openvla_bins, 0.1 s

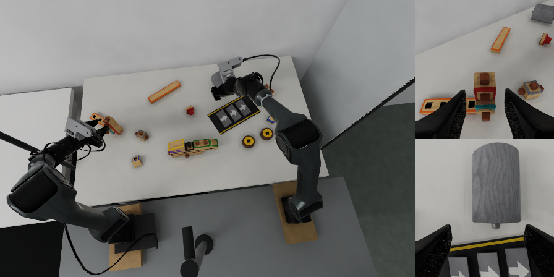R 77 -199 977, -13 0 99, 92 -37 12, 89. L -407 -45 869, 43 -51 74, 87 46 -18, 49. Camera 908, -2 -37 -93

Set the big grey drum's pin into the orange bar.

128 127 130 128 128 128 243 128 128 128 128 128 128 133
